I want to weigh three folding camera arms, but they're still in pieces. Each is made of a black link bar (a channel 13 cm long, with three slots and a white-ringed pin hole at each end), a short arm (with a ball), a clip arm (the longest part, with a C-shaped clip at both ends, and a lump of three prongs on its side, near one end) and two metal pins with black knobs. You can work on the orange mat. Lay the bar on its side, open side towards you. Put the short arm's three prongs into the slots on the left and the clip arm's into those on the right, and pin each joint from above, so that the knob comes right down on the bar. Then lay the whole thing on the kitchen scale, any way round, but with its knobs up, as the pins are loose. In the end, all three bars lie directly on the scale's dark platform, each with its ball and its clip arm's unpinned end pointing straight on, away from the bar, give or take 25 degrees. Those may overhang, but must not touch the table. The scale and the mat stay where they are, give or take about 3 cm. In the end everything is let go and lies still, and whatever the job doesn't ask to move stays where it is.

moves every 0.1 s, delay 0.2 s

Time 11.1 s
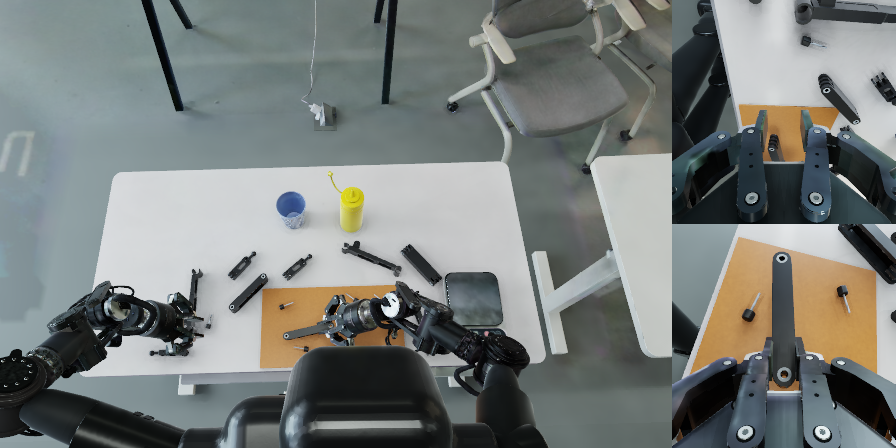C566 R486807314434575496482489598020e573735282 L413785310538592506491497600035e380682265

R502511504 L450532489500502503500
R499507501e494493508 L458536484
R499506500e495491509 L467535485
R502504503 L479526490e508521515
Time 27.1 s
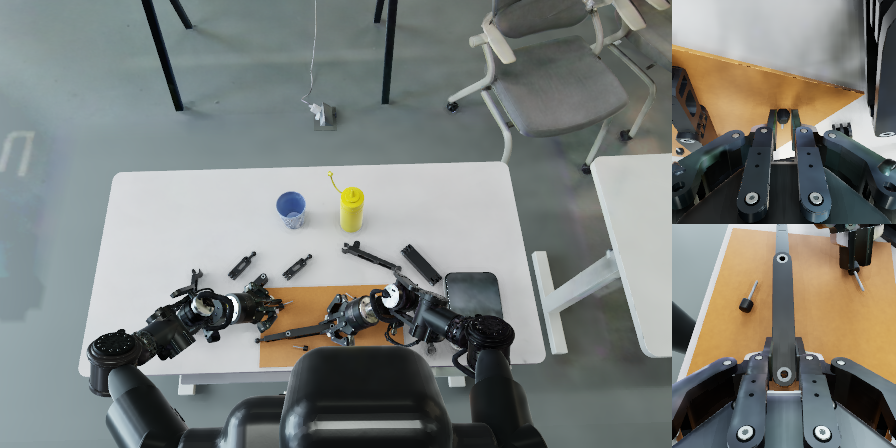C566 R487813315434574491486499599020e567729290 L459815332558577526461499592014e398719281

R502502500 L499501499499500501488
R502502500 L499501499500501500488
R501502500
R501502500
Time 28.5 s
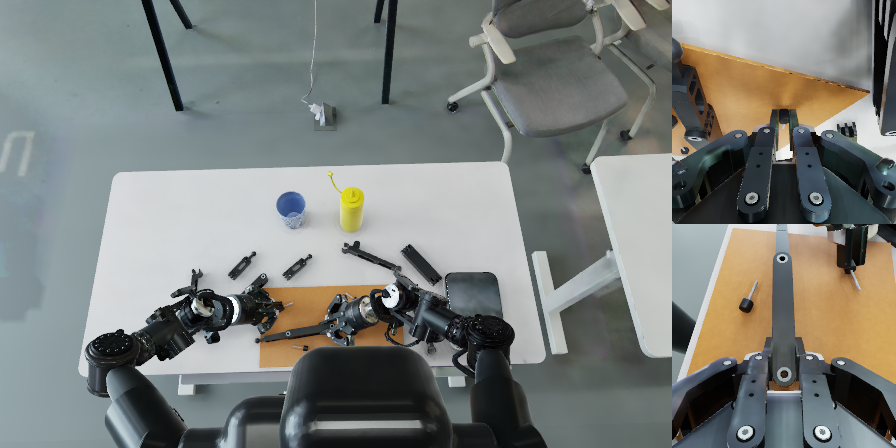C566 R487813315434574491486499599020e567729290 L460813331558578524462500592012e397718281

R501502500 L503476496531532513490
R501502500 L503479494535536514490
R502502500 L504481492535538514490
R502502500 L504483491535538514490
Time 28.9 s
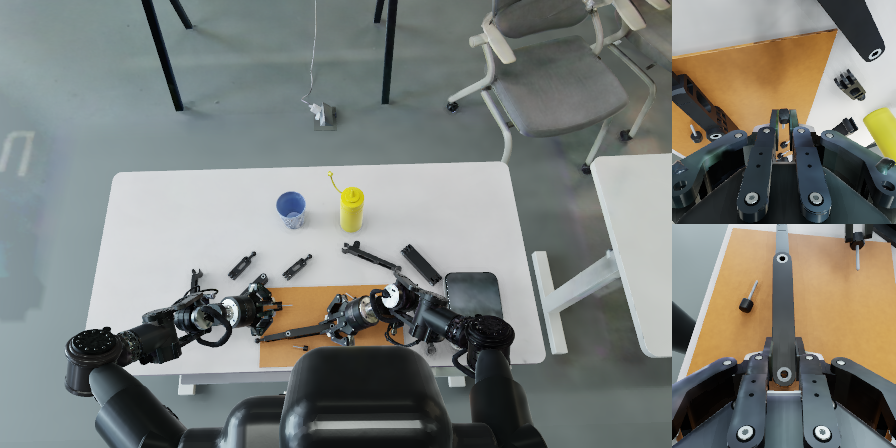C566 R487813315434574491486499599020e567729290 L460805329556577531501462593012e392710280

R501502500 L504485491535538514490
R501502500 L504486490535538515490
R502502500 L504487490535538515490
R502502500 L505487490535537514490
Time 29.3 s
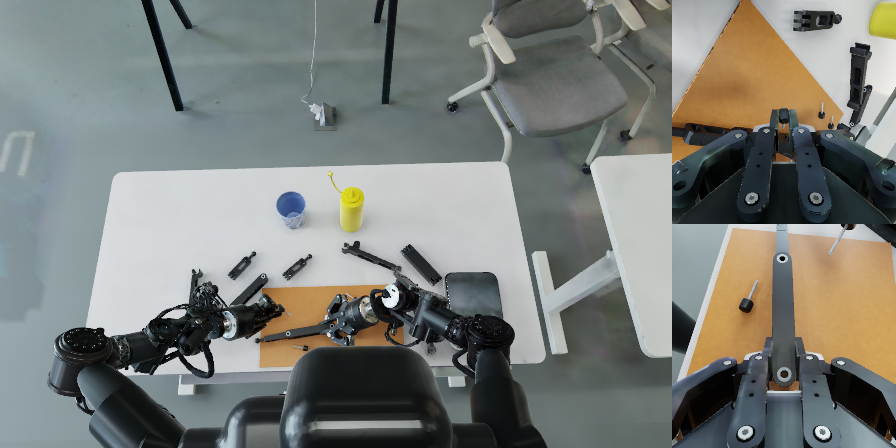C566 R487813315434574491486499599020e567729290 L462799324558572537557431545012e389704280

R501502500 L504488489535537515490
R501502500 L504489488534537515490
R502502500 L504492486534537515490
R502502500 L504495485534537515490
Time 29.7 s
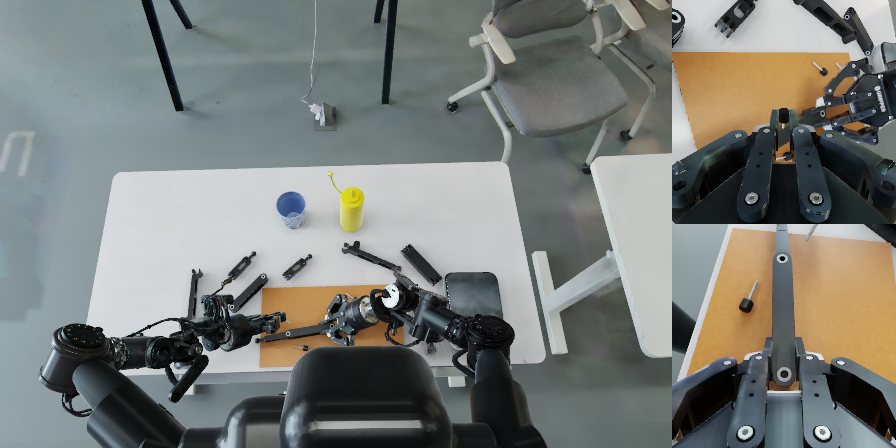C566 R487813315434574491486499599020e567729290 L463795319565566539576443469012e389701281

R501502500 L505501486530532513490
R501502500 L505506489525527511490
R502502500 L503512494515516507490
R502502500 L501514499507507503490e501514497
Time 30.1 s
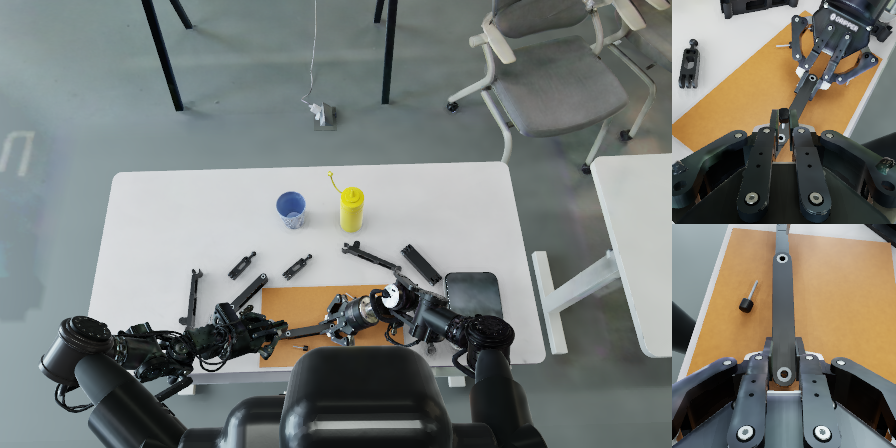C566 R487813315434574491486499599020e567729290 L465794313570562535557481420012e391699283

R501502500 L500509499502503501490e498510495
R501502500 L499504500
R502502500 L499501502
R502502500
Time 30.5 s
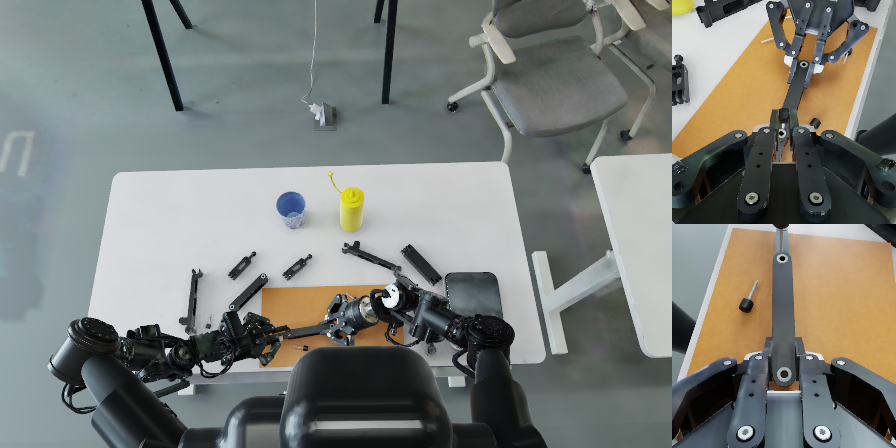C566 R487813315434574491486499599020e567729290 L466798311572562532544496410012e392703284

R501502500
R501502500
R502502500
R502502500
R501502500 Le492505488
R501502500 Le488508483
R502502500 L497501499
R502502500
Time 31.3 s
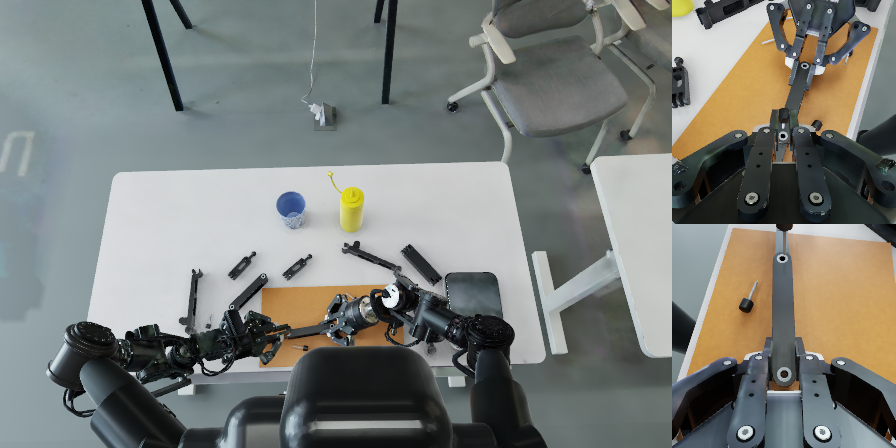C566 R487813315434574491486499599020e567729290 L466798312571562532544497410012e391704282

R501502500
R501502500
R502502500
R502502500
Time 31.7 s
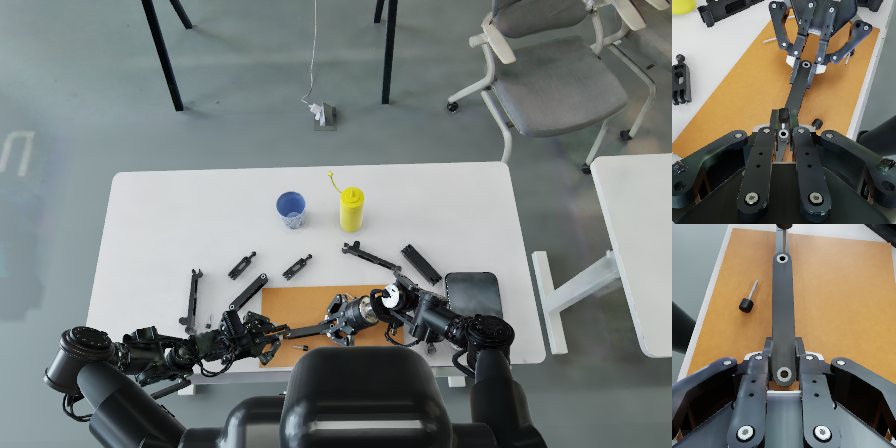C566 R487813315434574491486499599020e567729290 L466798312571562533544496410012e390705280

R501502500
R501502500
R502502500
R502502500
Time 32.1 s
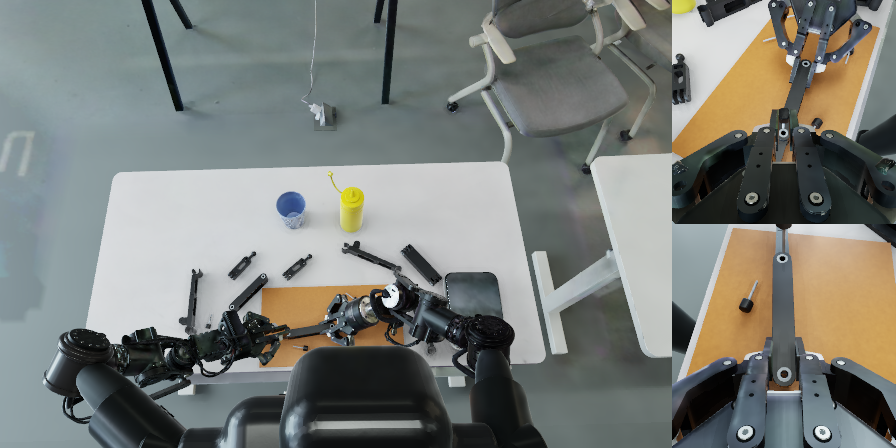C566 R487813315434574491486499599020e567729290 L465798312571562533544496410012e389705280

R501502500 L499501500
R501502500 L499501499
R502502500 L499502500
R502502500 L499502500
R502502500 L500503500
R502502500 L501503500
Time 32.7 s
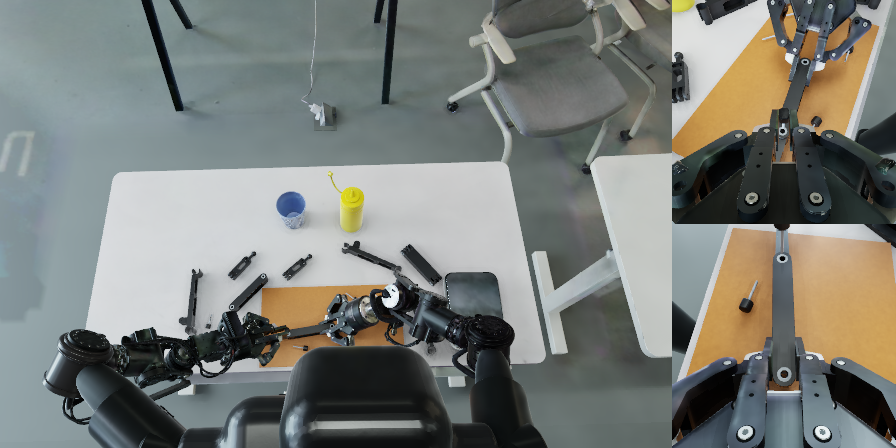C566 R487813315434574491486499599020e567729290 L465799311571562533544496410012e389705279

R501502500
R501502500
R502502500
R502502500
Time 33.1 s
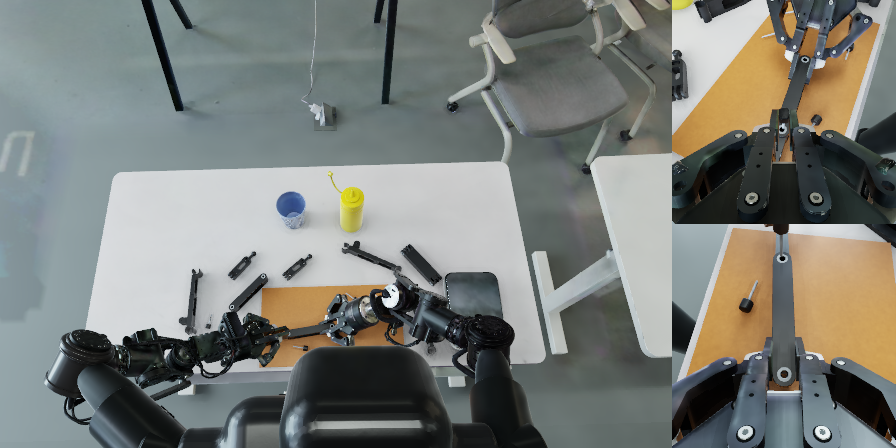C566 R487813315434574491486499599020e567729290 L465800311571562532544496410012e389706279

R501502500
R501502500
R502502500
R502502500
R502502500 L500501500
R502502500 L500502500
R501502500 L500503500
R501502500 L500503500
R502502500 L500502500
R502502500 L500502500
R501502500 L500503500
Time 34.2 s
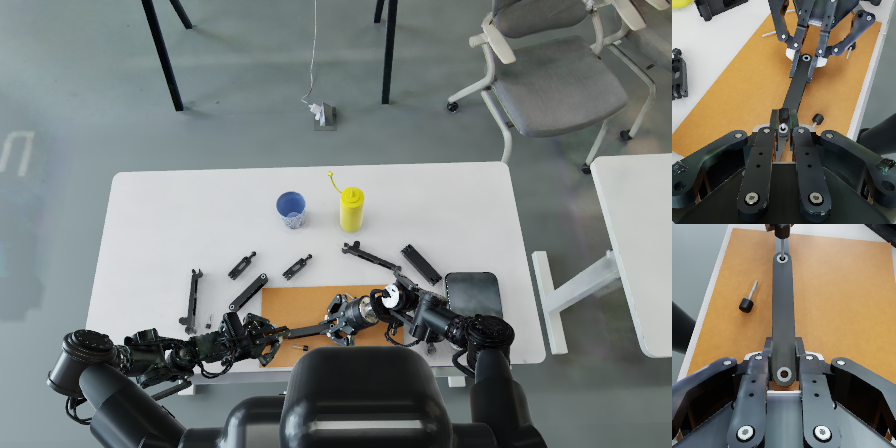C566 R487813315434574491486499599020e567729290 L465801311571562533544496410012e390707280

R502502500 L501503499
R502502500 L501503499
R501502500 L500503500
R502502500 L500503500
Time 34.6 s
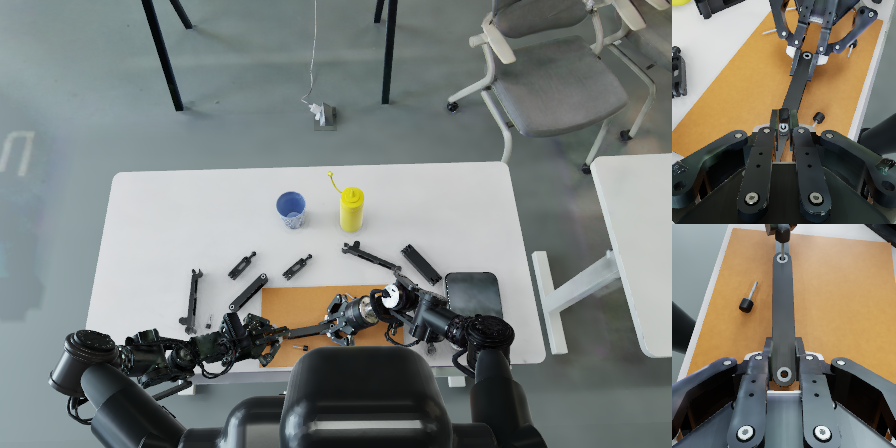C566 R487813315434574491486499599020e567729290 L465802311571562533544496410012e390708280

R502502500 L500504499e498505495
R501502500 L501504499e498506495
R502502500 L500505499
R502502500 L500505499
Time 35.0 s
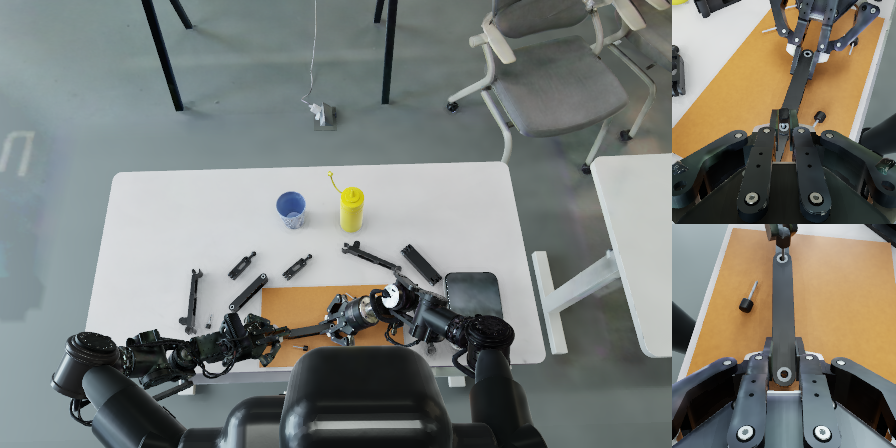C566 R487813315434574491486499599020e567729290 L465803312571562533544497410012e390709279

R501502500 L500505499
R502502500 L501505500
R502502500 L501505500
R501502500 L501505499
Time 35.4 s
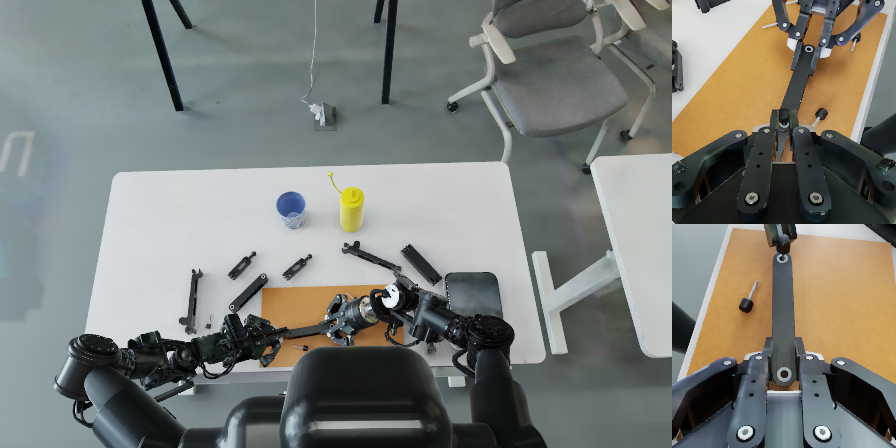C566 R487813315434574491486499599020e567729290 L465805312571562533544497410012e391711278

R502502500 L500505499
R502502500 L500503499
R501502500
R502502500
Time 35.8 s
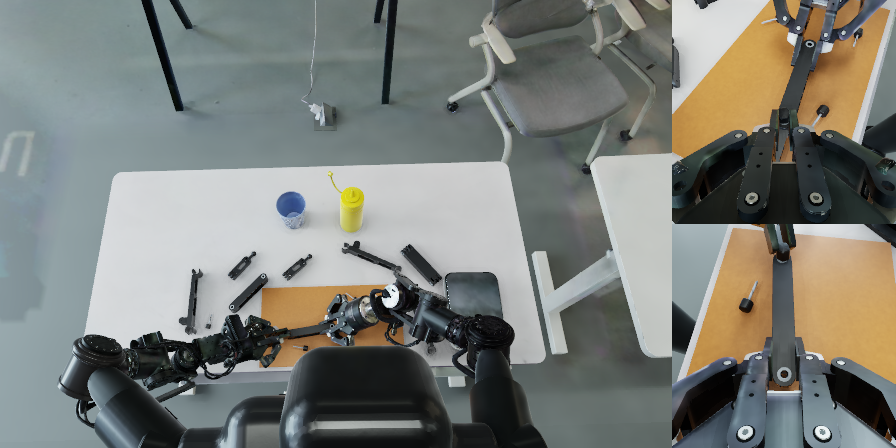C566 R487813315434574491486499599020e567729290 L465807312571562533544497410012e391712279

R502502500
R501502500
R502502500
R502502500
R502502500
R502502500500500500514 L500500500500500500514
R502502500499500500514 L500500500500500500510
R507495500499500500510 L497492499500500500508
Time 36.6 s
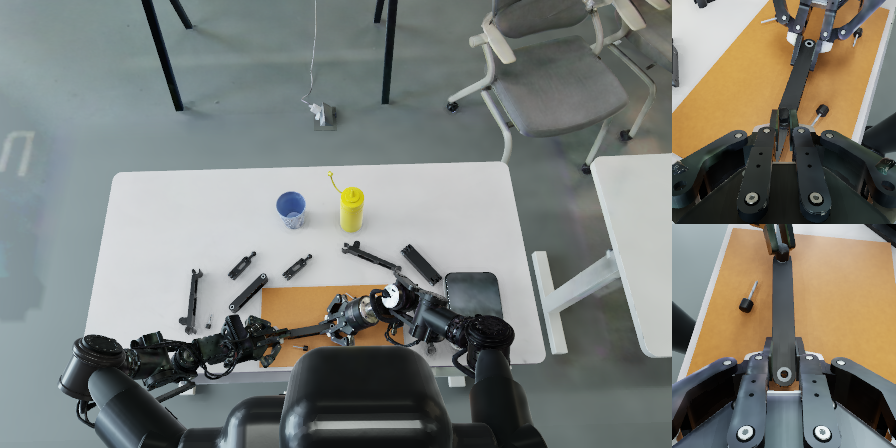C566 R487813315434574491486499599021e568729290 L465807311571562533544496410013e391712278

R509486501 L494483497
R521477507501506502500e533479505 L494480499491490498516
R528469511501512505500e545475500 L496481501481481495516
R538473519501520507500 L500485501472473491511
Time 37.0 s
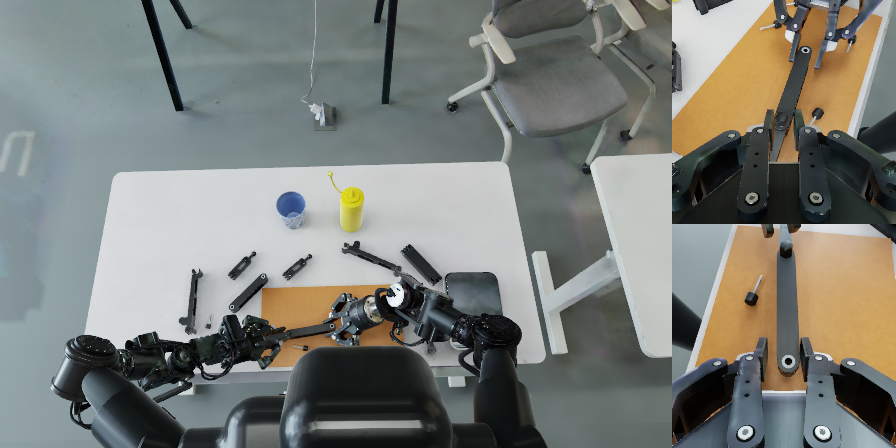C566 R490810315433574492487500599032e573728289 L464803311571562533547493412024e389709278

R540477527500529509500 L499491502466467490500
R544485523498534507500 L500494500464465489500
R545488519496535506500 L501493500465465488500
R546492509494535503500 L501495499464465488500
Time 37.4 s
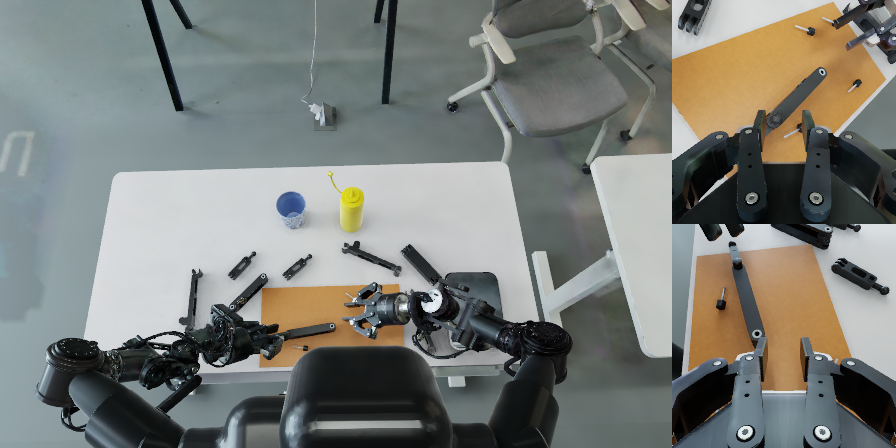C566 R504799324427566517521499598032e591722283 L464798311565568533574453452037e386705276

R549496503493536500500 L501496499463465489500
R548500491492534497500 L501499500463465489500
R547503483490532494500 L502502500464466489500
R545507477488528492500 L501505500464465489500
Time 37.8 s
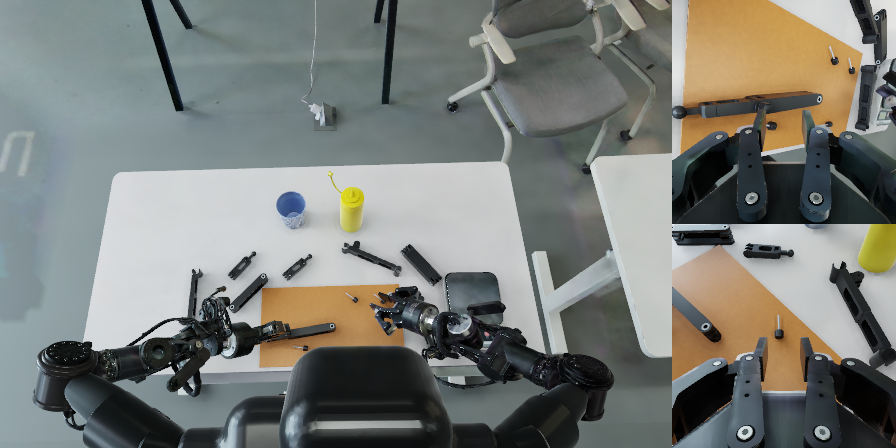C566 R524796328443567547568506573032e604721269 L464796311561574528570433526037e385704274

R543510476488524490500 L502504499464465489500
R538513481490518490500 L502505499464466489500
R532514487492513492500 L502505500465466489500
R524513495494508495500 L501506500469470490500
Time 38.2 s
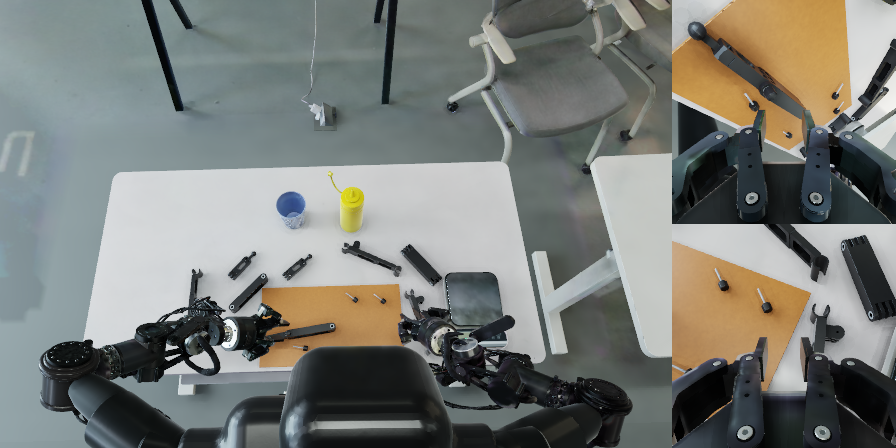C566 R543800320473581552591504541032e608721260 L465798312561577519528457586037e386706274

R516511500496505497500 L501506499474475492500
R508506503499503498500 L501509500485486496500
R501501503 L503512500493494498500
R499499502 L503508499497498499500
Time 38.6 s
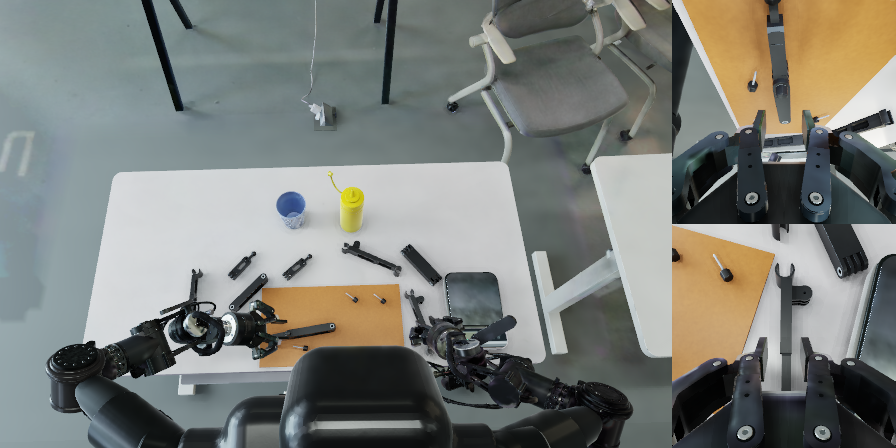C566 R552805317485587547595499531032e608722258 L465800312565575513486495599037e387710274

R500499502 L503502499
R500499502
R500499502
hold
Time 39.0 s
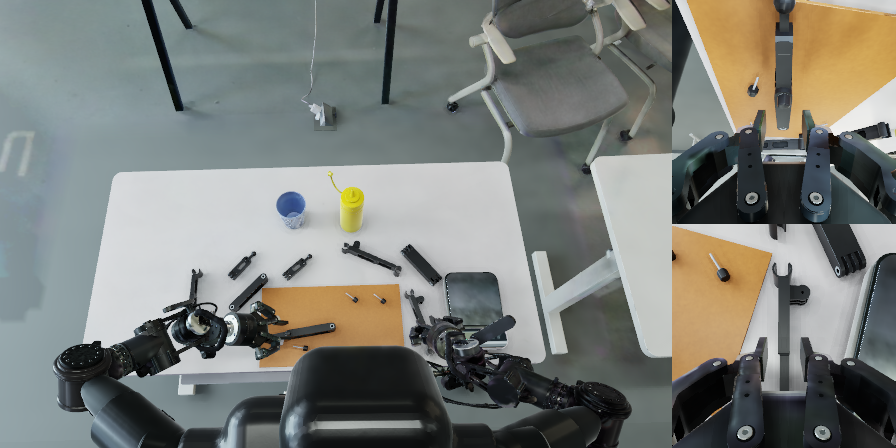C566 R552805318486587548595499530032e608722259 L466803312565575512482500598037e389713275

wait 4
R498509505 L507507501
R497518510 L513515502
R495521511 L516517501
R495519510 L516517499
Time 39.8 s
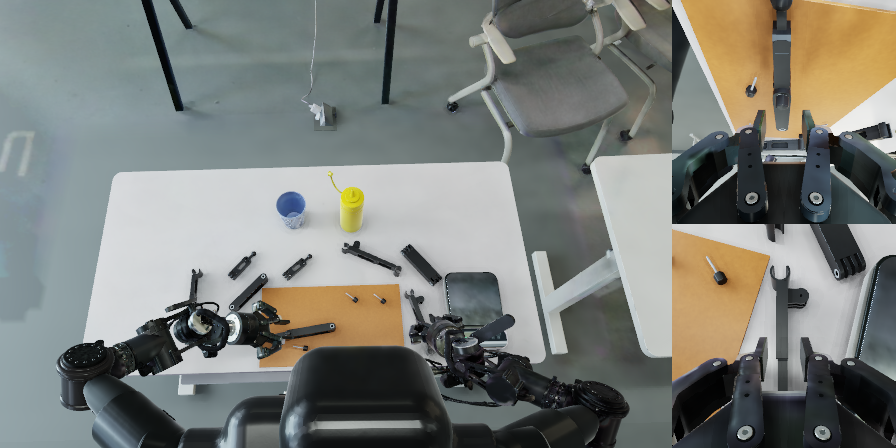C566 R552807320486587548595499530032e607723259 L467804313566575512482500598037e390714275

R496514507 L512513499
R496510505 L508510499
R497505502499499501467 L504505499500500500471
R498501500500499501467 L501503498500500500471
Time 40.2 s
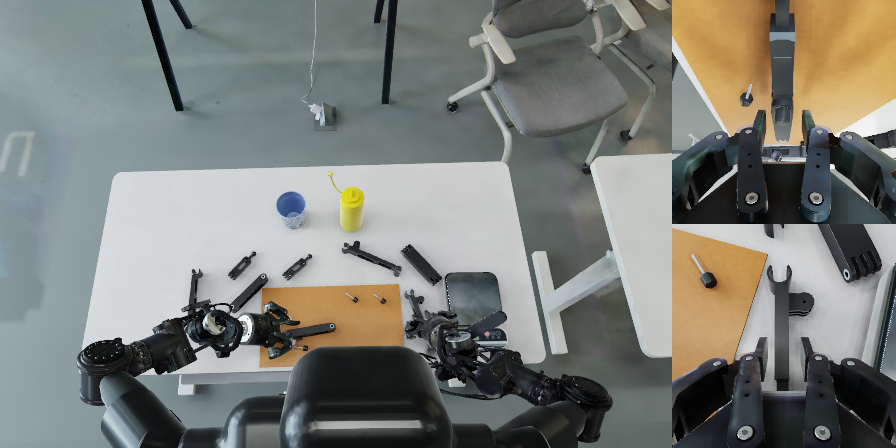C566 R550814323486587548596499530032e603727262 L473810314566574512482500598037e394719277

R500500499500500500480 L500502498500500500481
R500501499500500499489 L499502498500500500489
R500501498499500500489 L499502498500500500489
R499501498499500500489 L499502498499500500489
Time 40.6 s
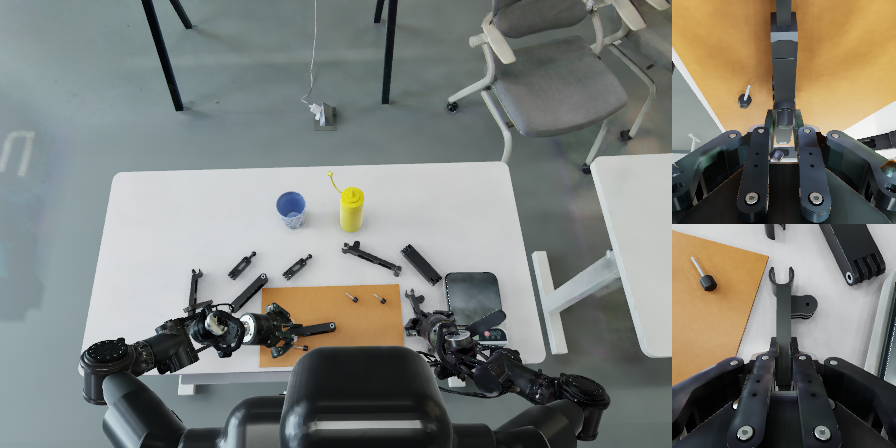C566 R550814324485586548595500530012e603728262 L474810314566574512482499598020e395720278

L499502498
L499503499
L499503498
L499503498
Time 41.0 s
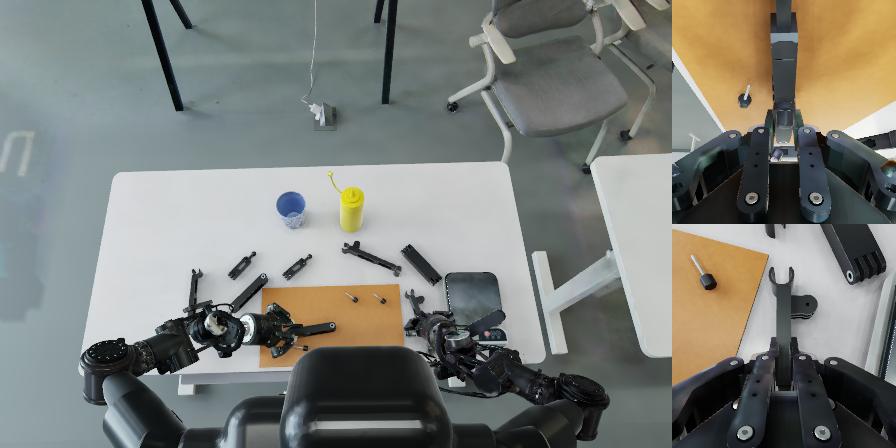C566 R550814324485587548595500530012e602728262 L474810314567574512482500598020e395720277

L498502498
L498502498
L498503498
L498503498
L498503498
L498502498
R500490499 L498502498
R500480499 L498503498
R488470499501486500490 L499503498
R476465495502472500490 L498502498
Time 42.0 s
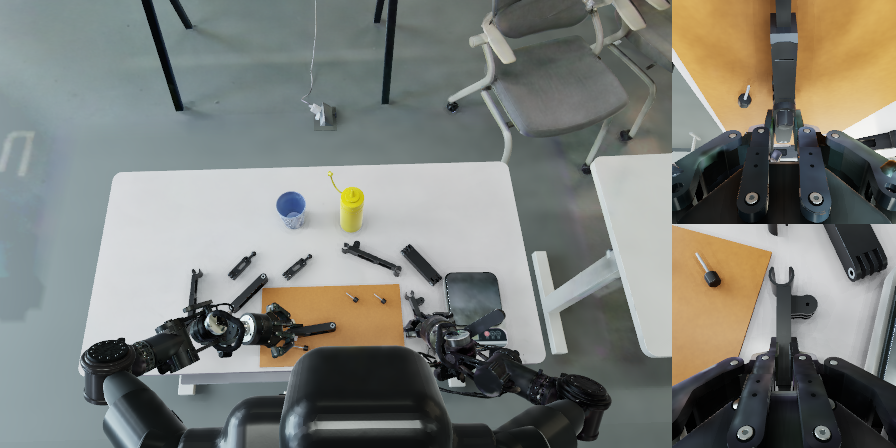C566 R550812323485587547595500530012e603726263 L474810314567573512482500598020e395720278

R468473492502462500490 L498502498
R463484489501456500490 L498503498
R462494490501454500490 L498503498
R462499491502454500490e480480544 L498502498
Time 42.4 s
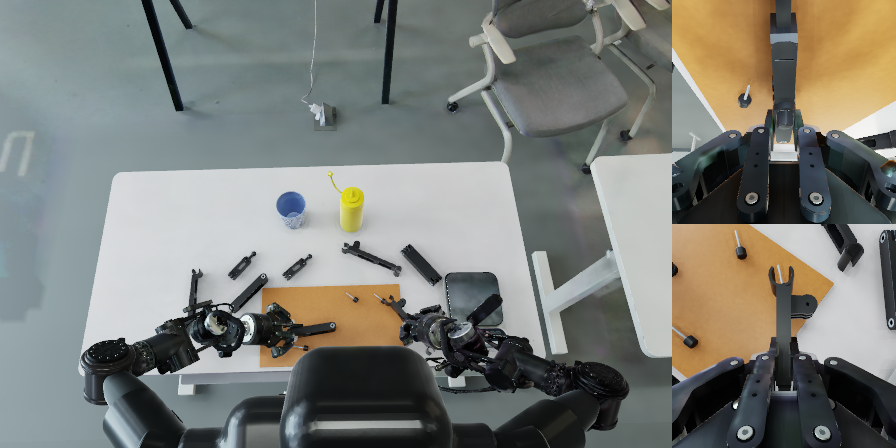C566 R538802318465587535573501569012e606718268 L474810314567573512482500598020e395720278

R459506492502454500490e468487548 L498502498
R458510495503454500490 L498503498
R461515498502462500490 L498503498
R466519500501468500490 L498503498
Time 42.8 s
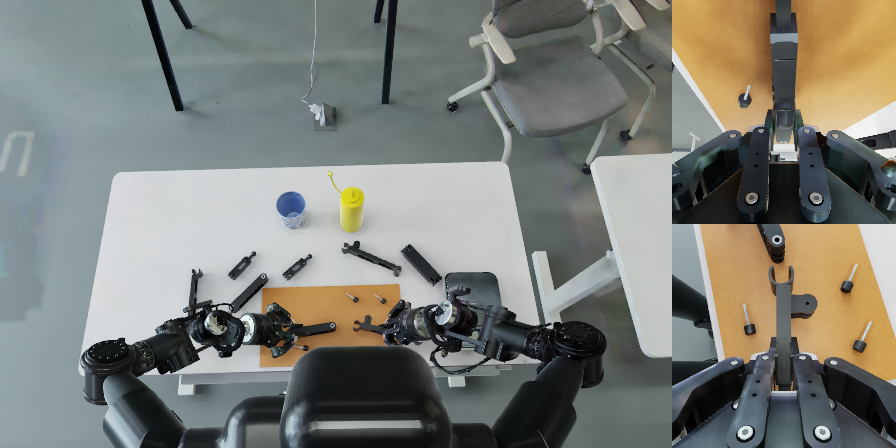C566 R522804312450587506513501599012e597712284 L474810314567573512482500598020e395720278

R476519502501482500490 L498502498
R484517504501494500490 L498502498
R493510502e485501506 L498503498
R498504499e493496505 L498503498
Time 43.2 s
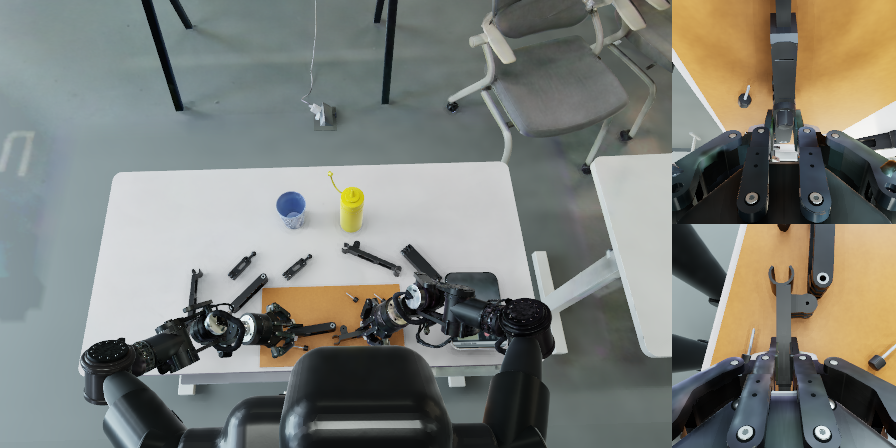C566 R510811312451587489477500597012e581715294 L474810314567573512482500598020e395720278

R501499503 L498502498
R499498502 L498502498
L498503498
L498503498
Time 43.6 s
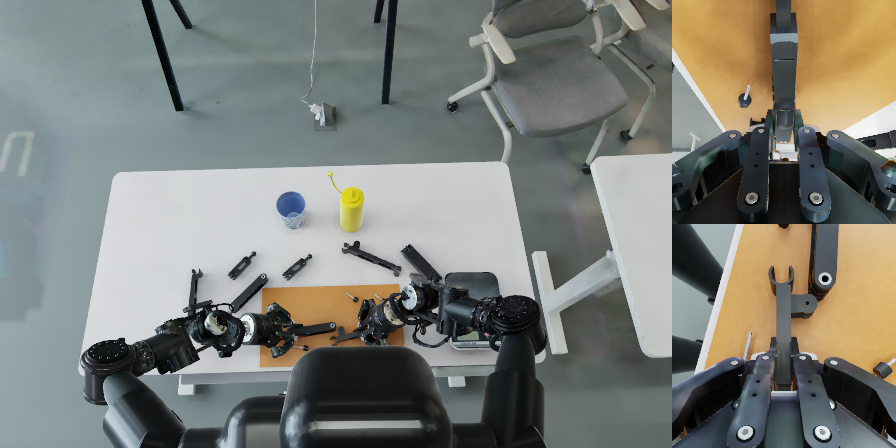C566 R509813312452587488477500597012e578715296 L474810314567573512482500598020e395720278

L498502498
L498502498
L498503498
R499500500 L498503498
R497500501 L498502498
R496500502 L498502498
R495500503e490494506 L498503498
R494500503e489493507 L498503498
R493500504 L498502498
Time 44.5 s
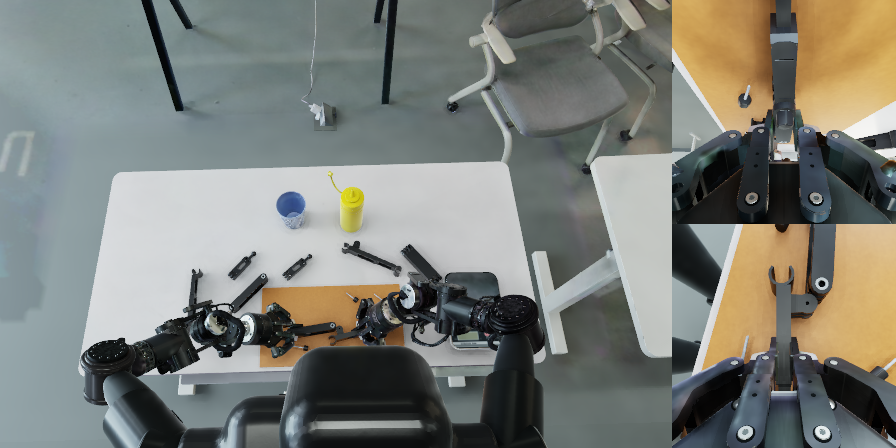C566 R508813312451586488476500597012e576715296 L474810314567573512482500598020e395720278

R492500503 L498502498
R495500501 L498503498
R496500502 L498503498
R496500503 L498502498
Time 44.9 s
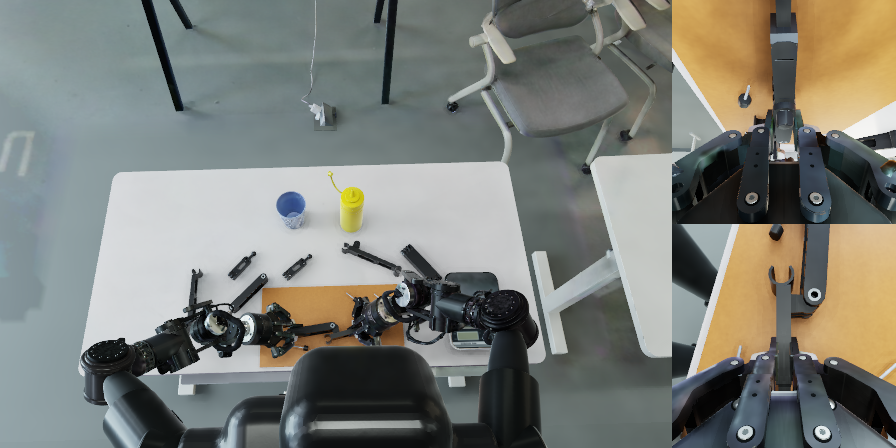C566 R505813313451587488476500597012e573714298 L474810314567573512482500598020e395720277

R496500502e492495504 L498502498
R498500501e493494505 L498502498
R499500502 L499502498
L499502498
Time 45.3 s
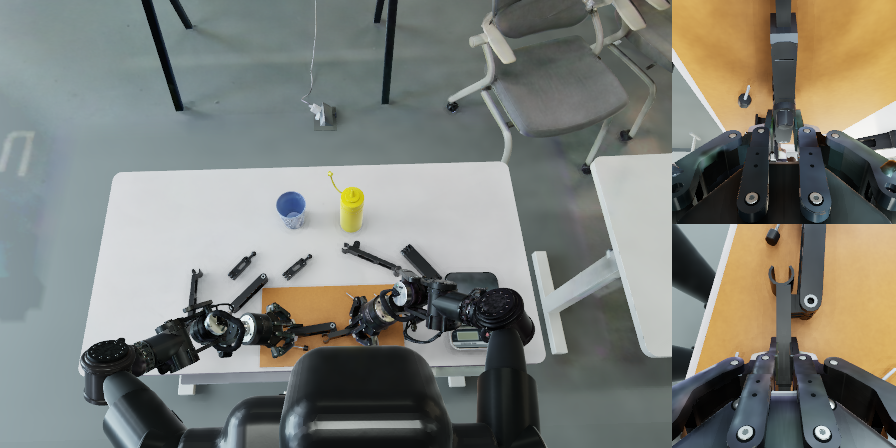C566 R504813313451586488476500597012e571713299 L474810314567573512482500598020e395720277

L498502498
L498502498
L498502498
L499502498
L499502498
L498502498
R500500500500500500514 L498502498
R500500500500500500514 L498502498
R500500500500500500511 L499502498
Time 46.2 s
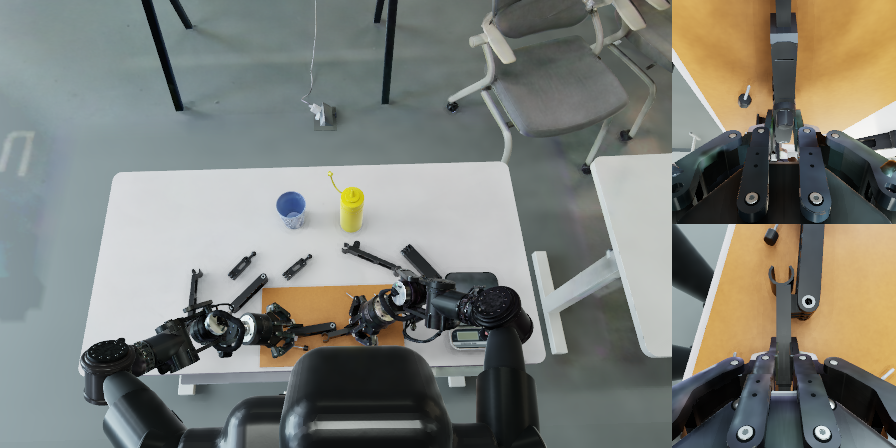C566 R504813314451587488476500597012e570713299 L474810314567574512482500598020e395720277

L499502498
L498502498
L498502498
L498502498
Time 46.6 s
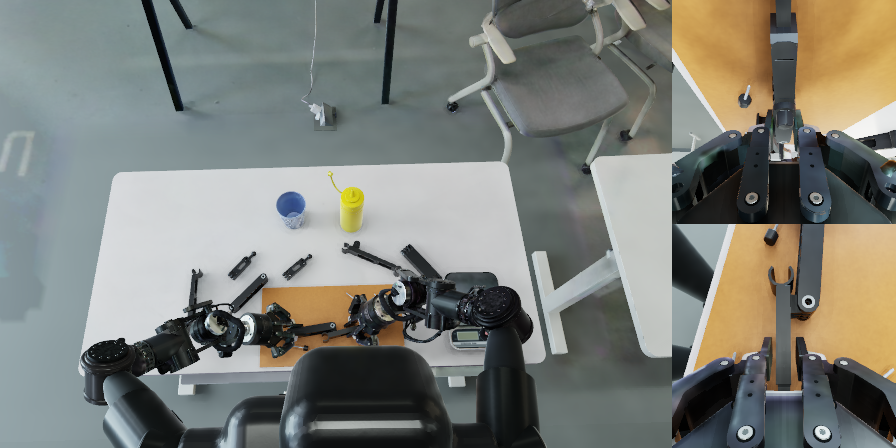C566 R504813314451587488476500597024e571712299 L474810314567574512482500598020e395720277

R505492501 L498502498
R509485502 L499502498
R513480506507491499500 L499502498
R514477507513482497500 L498502498
R513482510522471496505 L498502498
R510488512528463495505 L498502498
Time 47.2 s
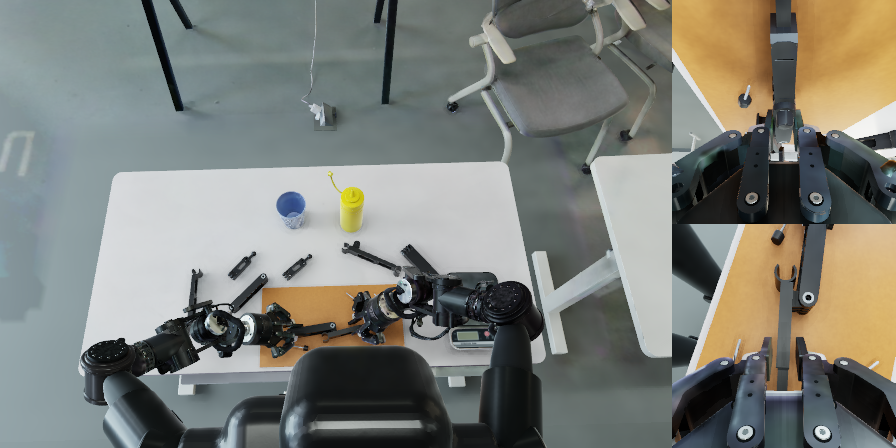C566 R507807315453588489467494594024e573706300 L474810314567574512482500598020e395720277

R508493510530460494500e487470508 L498502498
R507494510530460494500e486474507 L499502498
R506496509529460494500 L499502498
R506498510530460494500 L498502498
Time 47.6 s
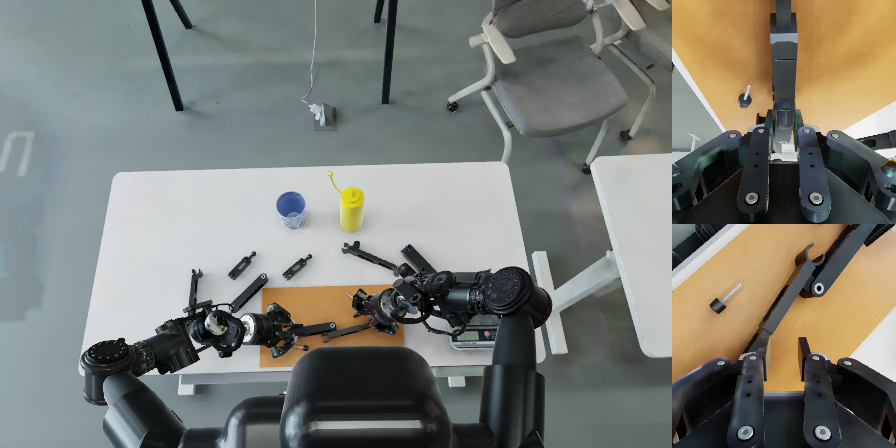C566 R512803320462592505424466555028e571695303 L474810314567574512482500598020e395720277

R505500509530460494500 L498502498
R504502509529460493500 L498502498
R504504509529461493500 L499502498
R503505509528461494500e491509501 L499502498
